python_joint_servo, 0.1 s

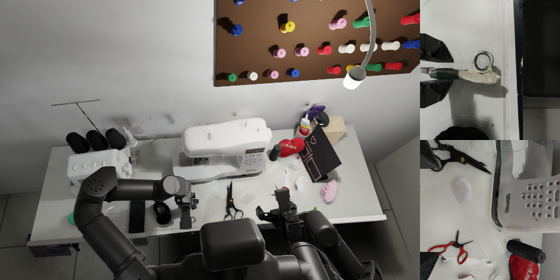R joints 29 -43 -21 -158 -121 63 -81, 268 -224 167, 56 8 -83, 15 -99 1, 108. L joints -103 42 -133 -123 -22 -5 -56, 302 136 39, 1 0 -100, 0 100 0, 27. Camera 20 45 1293, 45 -2 -89, -5 -100 -1
right.servo_j([0.501, -0.758, -0.371, -2.761, -2.117, 1.102, -1.413])
right.gripper.move(0.108)
left.servo_j([-1.792, 0.741, -2.313, -2.153, -0.385, -0.085, -0.982])
left.gripper.move(0.027)

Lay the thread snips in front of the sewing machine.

left.servo_j([-1.778, 0.729, -2.314, -2.138, -0.388, -0.085, -0.974])
left.gripper.move(0.000)
